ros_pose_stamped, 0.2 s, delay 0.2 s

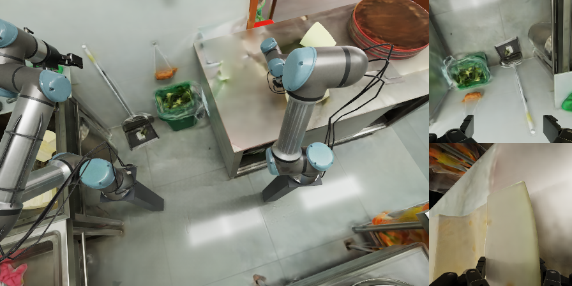R 461 -481 288, -23 -55 -80, 14 80 -59, 62. L 376 508 649, 44 1 -90, 1 100 2, 87. Camera -270 -9 1331, 38 -2 -92, -8 -100 -1
right_pose: {position: {x: 0.4608, y: -0.4805, z: 0.2884}, orientation: {x: -0.103, y: -0.944, z: 0.301, w: 0.090}}
right_gripper: {position: 0.0624}
left_pose: {position: {x: 0.3760, y: 0.5084, z: 0.6485}, orientation: {x: 0.008, y: 0.974, z: 0.006, w: 0.225}}
left_gripper: {position: 0.0874}

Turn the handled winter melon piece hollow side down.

right_pose: {position: {x: 0.4583, y: -0.4847, z: 0.3003}, orientation: {x: -0.092, y: -0.957, z: 0.261, w: 0.086}}
right_gripper: {position: 0.0217}
